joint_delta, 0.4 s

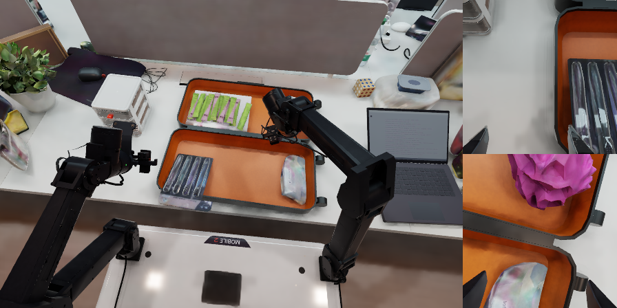R joints 32 105 92 -60 30 13, 389 -169 145, 45 -30 -84, 15 -90 40, 76. L joints -6 40 50 -58 -4 -4, 217 297 191, 63 -1 -77, 0 -100 0, 53. Camera -139 -3 842, 52 4 -85, 10 -99 2

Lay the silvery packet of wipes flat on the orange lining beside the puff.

R529220247521398661486 L500500500500500500501
